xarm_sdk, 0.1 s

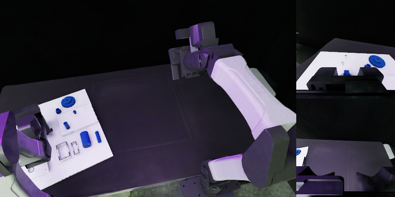R 336 -249 222, 74 1 -67, 0 -100 -1, 73. L 394 332 19, 90 28 -34, 30 -95 -1, 17. Camera -131 8 719, 61 -16 -78, -25 -97 0
right.set_servo_cartesian([335.9, -248.5, 222.4, -179.2, -47.7, -0.5])
right.set_gripper_position(840)
left.set_servo_cartesian([394.0, 332.3, 19.3, -178.0, -70.2, 15.4])
left.set_gripper_position(194)

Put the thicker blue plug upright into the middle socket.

right.set_servo_cartesian([335.9, -248.5, 222.4, -179.2, -47.6, -0.5])
right.set_gripper_position(841)
left.set_servo_cartesian([392.7, 332.2, 42.4, -178.0, -70.1, 15.4])
left.set_gripper_position(95)
